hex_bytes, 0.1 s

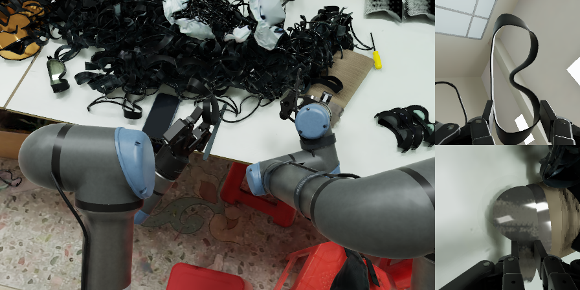R 320 947 631, 32 75 58, 36 -67 66, 19. L -19 736 483, 58 -56 59, -52 -81 -27, 49. Camera 997, 1 88 48, 100 -1 0

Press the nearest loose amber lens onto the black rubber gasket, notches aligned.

800800800800800800FFF800800800800800800E36
